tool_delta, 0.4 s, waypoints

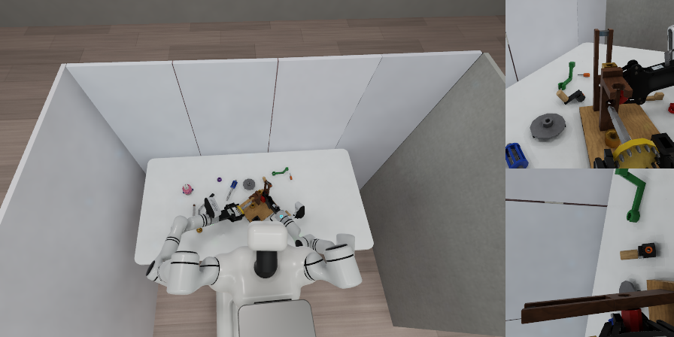R 69 1278 537, -53 27 80, 16 96 -22, 20. L -57 1272 452, 75 52 41, 48 0 -88, 55. Camera 1356, 1 88 48, 100 -1 0

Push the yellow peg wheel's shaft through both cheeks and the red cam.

R499500500500497500497 L500500500500500500458
